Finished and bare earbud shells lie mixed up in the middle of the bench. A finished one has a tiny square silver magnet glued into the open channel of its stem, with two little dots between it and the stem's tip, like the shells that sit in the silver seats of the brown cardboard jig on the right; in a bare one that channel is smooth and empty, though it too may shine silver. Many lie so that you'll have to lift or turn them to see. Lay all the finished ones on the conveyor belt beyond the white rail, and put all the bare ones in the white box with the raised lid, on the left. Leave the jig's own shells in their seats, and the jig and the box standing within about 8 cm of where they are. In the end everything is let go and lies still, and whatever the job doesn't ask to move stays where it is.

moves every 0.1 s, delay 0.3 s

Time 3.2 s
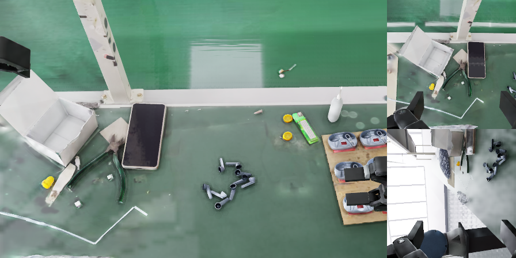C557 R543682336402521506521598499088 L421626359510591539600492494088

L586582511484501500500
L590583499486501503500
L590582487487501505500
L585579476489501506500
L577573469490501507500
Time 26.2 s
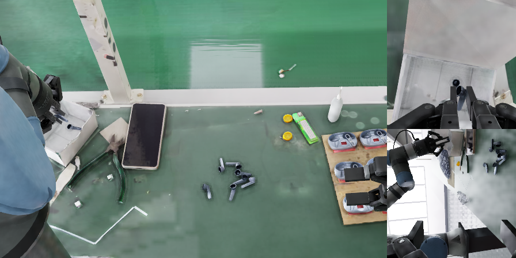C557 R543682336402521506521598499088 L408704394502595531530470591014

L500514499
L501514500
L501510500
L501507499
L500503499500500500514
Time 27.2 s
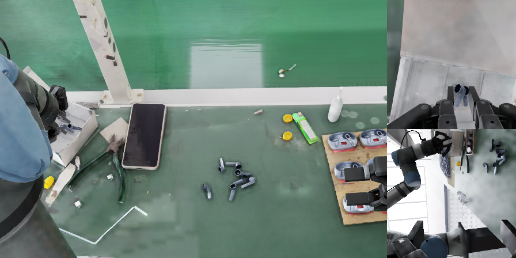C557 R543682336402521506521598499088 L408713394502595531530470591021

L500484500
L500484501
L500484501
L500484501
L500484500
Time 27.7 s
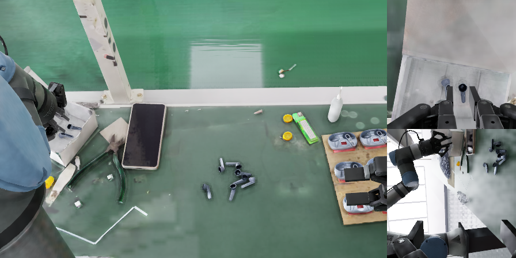C557 R543682336402521506521598499088 L408709394502595531529470591021

L500484500
L500484500
L500484501
L500489501
L500494501
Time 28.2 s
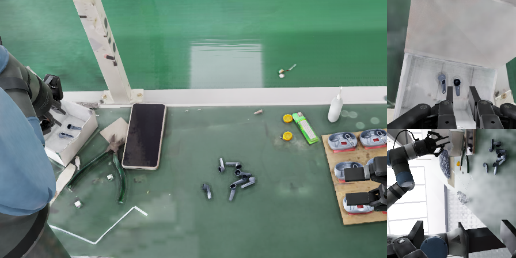C557 R543682336402521506521598499088 L408703394502595531529470591021

hold
hold
L511501500499504501500
L539505496496513502500
L578512489493527504500
L611517476490539506500
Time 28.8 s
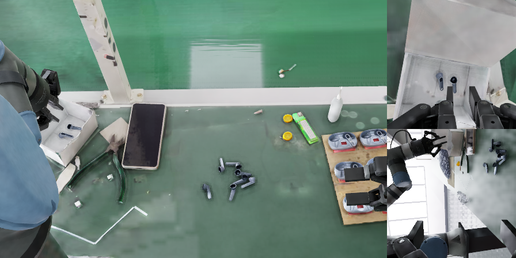C557 R543682336402521506521598499088 L408700394502595531530470591021

L630519461488547507500
L632520444487551508500
L623519434487551508500
L603516431489546508500
L577513438491537507500
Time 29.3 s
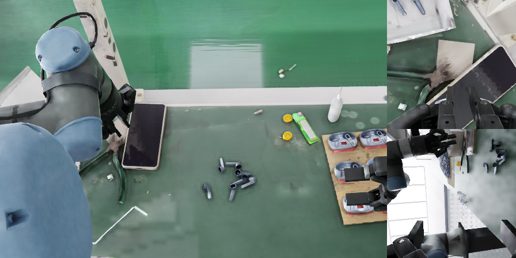C557 R543682336402521506521598499088 L449705383506599516572485567021

L546507458495525504500
L519504480498512502500
L504502494499503501500
hold
hold
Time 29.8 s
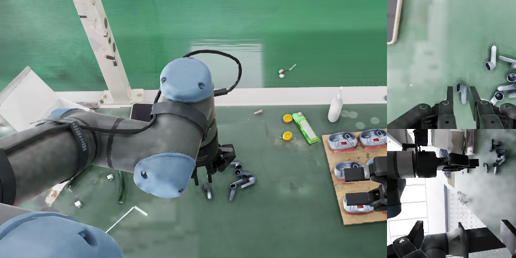C557 R543682336402521506521598499088 L485711357501600500599499516021

hold
hold
L501506500
L501511500
L501511500
L500510499
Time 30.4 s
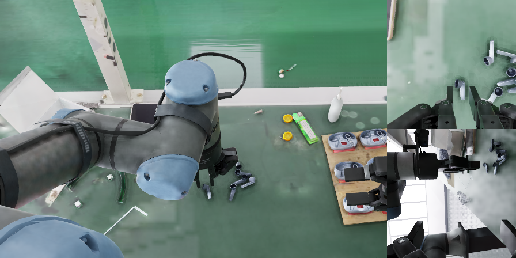C557 R543682336402521506521598499088 L486711356500600500599500515021

L500510500
L500511499
L500509499
L499507499
L500506500
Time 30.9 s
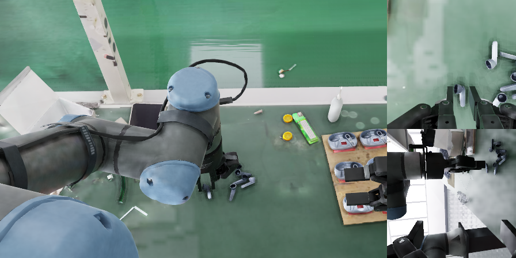C557 R543682336402521506521598499088 L486716356500600500599500515021

L500504500
L500502500500500500487
L499501499500500500487
L499501499500500500479
L499500499500500500487
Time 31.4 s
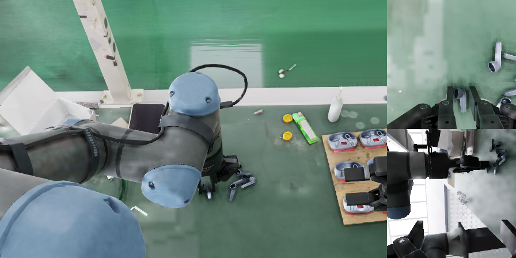C557 R543682336402521506521598499088 L486718356500600500599500515021

L500499500500500500487
L500498500500500500487
L500493500
L500488500
L500483500
L500483500
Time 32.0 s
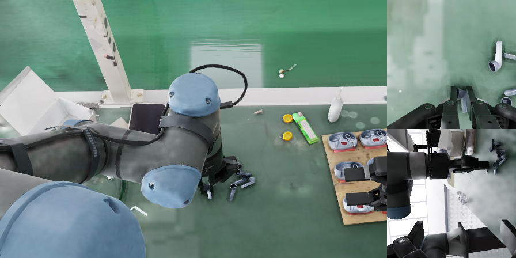C557 R543682336402521506521598499088 L486718356500600500599500515013

L500488501
L500495501
hold
hold
hold
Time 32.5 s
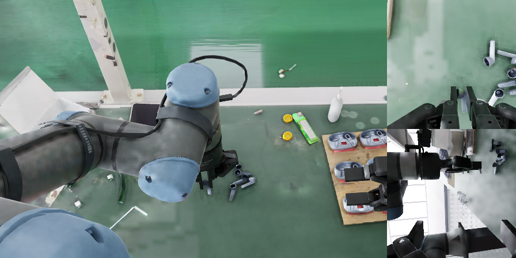C557 R543682336402521506521598499088 L486713356500600500599500515013

L513491503502500498490
L547470508508499494490
L590441508514499488490
L618420499516500483490
L616417486513501481490
L585437482509501485490
L541468488504500493490
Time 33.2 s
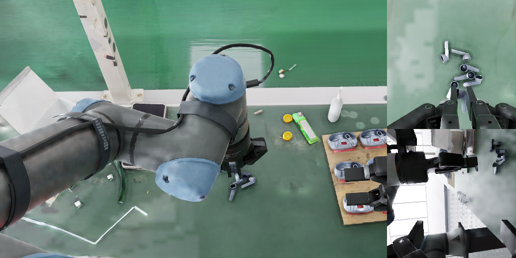C557 R543682336402521506521598499088 L506700357509599510598489515013

L511491497
hold
hold
hold
hold
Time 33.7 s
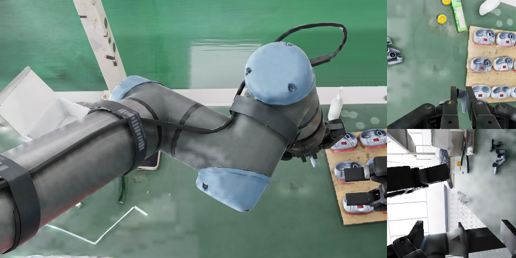C557 R543682336402521506521598499088 L533680352524595520595473513013

L499503512501500500490
L495510545504502503490
L486521590509504507490
L472534628512506511490
L456548647513507514490
L467535597508505509490
L459541592507505510490
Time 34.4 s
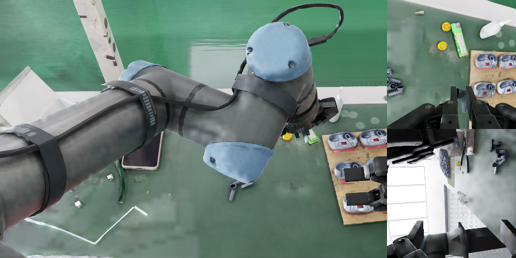C557 R543682336402521506521598499088 L531685372520595525597477508013

L452545588506504511490
L438556605507505514490
L456540564504503509490
L479519528502501504490
L494505507
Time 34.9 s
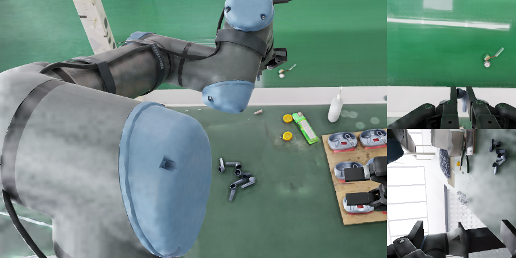C557 R543682336402521506521598499088 L513705423506592538600494497013

hold
hold
hold
L500506500
L500512500
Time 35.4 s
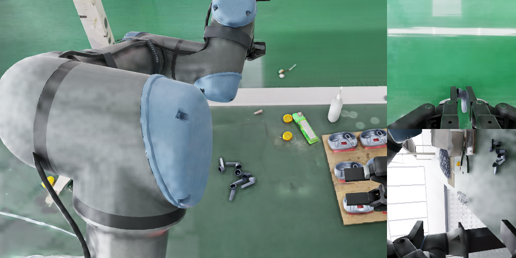C557 R543682336402521506521598499088 L505712434502591540600500496013

L500515500
L500514499
L500513499
L500513499
L500510499
L500506499
L500504499
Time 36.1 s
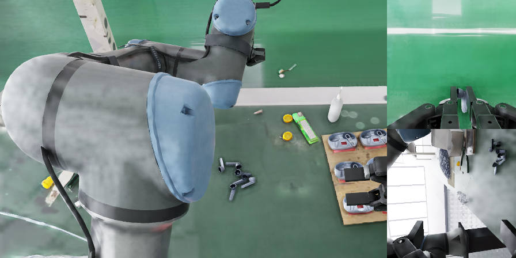C557 R543682336402521506521598499088 L505717435502591541600500496013

L500503500500501500514
L500503500500501500509
L500501499500500500509
hold
L499495499
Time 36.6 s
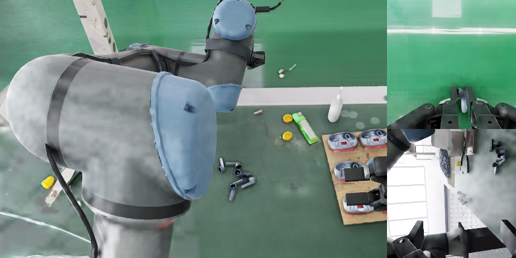C557 R543682336402521506521598499088 L505720435502591541600500495016

L500489499
L500485500
L500483500
L500483501
L500482500
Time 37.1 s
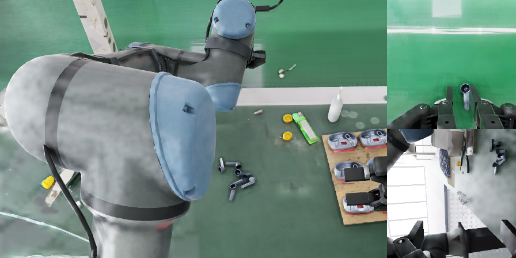C557 R543682336402521506521598499088 L505718434502591540600500496022

L500489501
L500493500
L501498501
hold
hold
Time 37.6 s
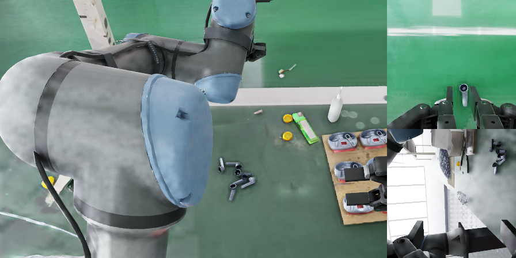C557 R543682336402521506521598499088 L505713434502591540600500496022

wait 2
L499499491498500500500
L498498468494498499500
L495496434488494497500
L493495403483491496500
L489496382480489497500
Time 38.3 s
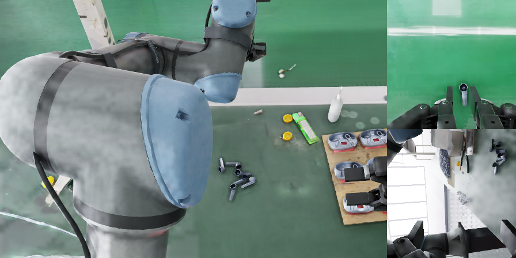C557 R543682336402521506521598499088 L504712433502592539600500496022

L487497373479489498500
L485499377480489499500
L486499397483490499500
L490500431489493500500
L496500468495497500500
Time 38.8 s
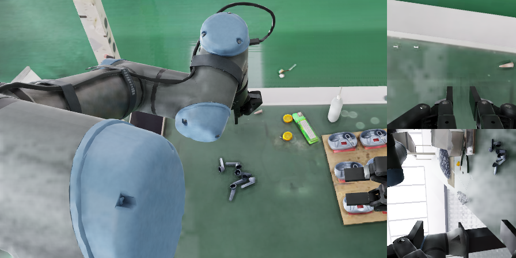C557 R543682336402521506521598499088 L498711387501599512599498511022

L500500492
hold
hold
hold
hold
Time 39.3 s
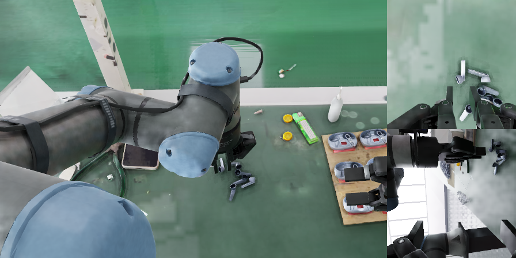C557 R543682336402521506521598499088 L495711364500600500598500518022

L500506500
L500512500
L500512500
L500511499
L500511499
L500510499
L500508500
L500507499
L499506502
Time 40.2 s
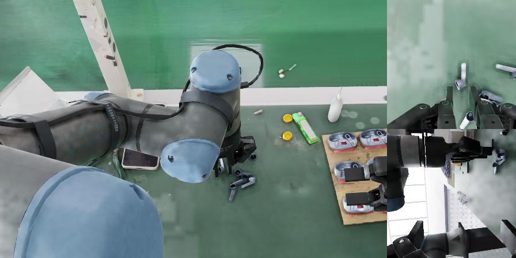C557 R543682336402521506521598499088 L495716364500600500598500518022

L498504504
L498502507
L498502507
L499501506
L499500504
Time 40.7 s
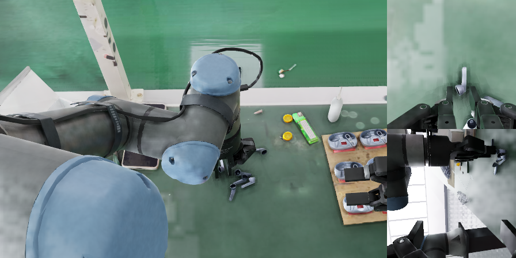C557 R543682336402521506521598499088 L495718365500600500598500518022

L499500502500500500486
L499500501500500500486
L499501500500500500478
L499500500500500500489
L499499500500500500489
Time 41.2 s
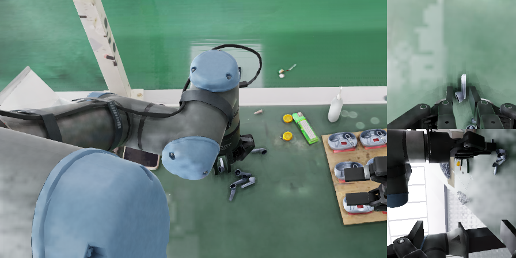C557 R543682336402521506521598499088 L494719367500600500598500518017

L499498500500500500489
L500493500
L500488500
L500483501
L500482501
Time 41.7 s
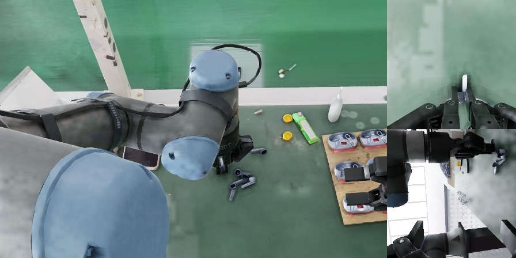C557 R543682336402521506521598499088 L494718367500600499598500518011

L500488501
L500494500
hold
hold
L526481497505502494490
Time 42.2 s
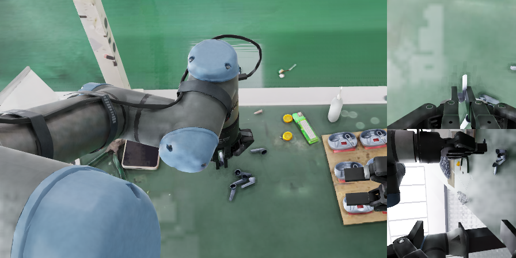C557 R543682336402521506521598499088 L494713367500600500598500518011

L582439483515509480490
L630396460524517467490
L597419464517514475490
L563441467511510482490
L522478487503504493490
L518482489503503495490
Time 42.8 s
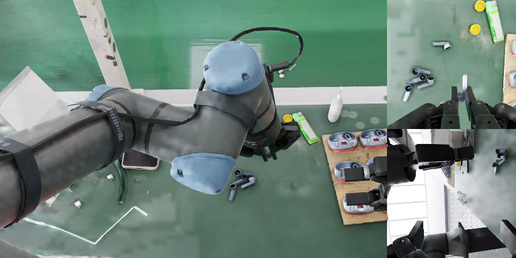C557 R543682336402521506521598499088 L523690358526595515596473503011

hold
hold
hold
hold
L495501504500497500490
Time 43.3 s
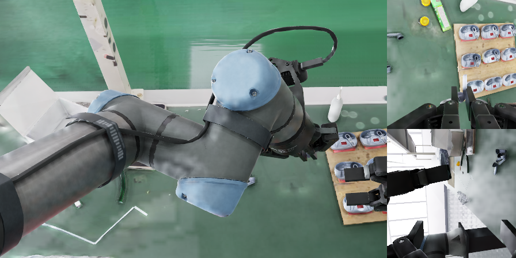C557 R543682336402521506521598499088 L533680352537591519593463496011

L481504516498490499490
L460508533496480498490
L437511548493469498490
L417515557492460497490
L398517560491452496490
L383520557491447495490
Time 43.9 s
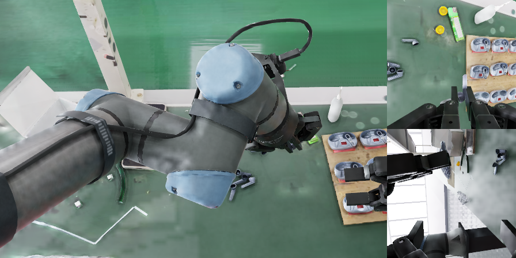C557 R543682336402521506521598499088 L525682360535591521592462512011

L371520549490444494490
L364521538491442493490
L362520526492442492490
L367519513493443492490
L376517502494447492490
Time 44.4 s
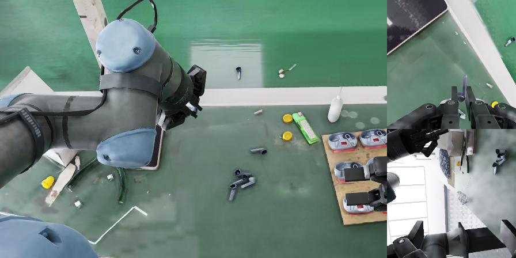C557 R543682336402521506521598499088 L477690386521593530553463577011

L391516493495453493490
L409513488497461494490
L432510487498471496490
L458506490499482498490
L482503495499492499490
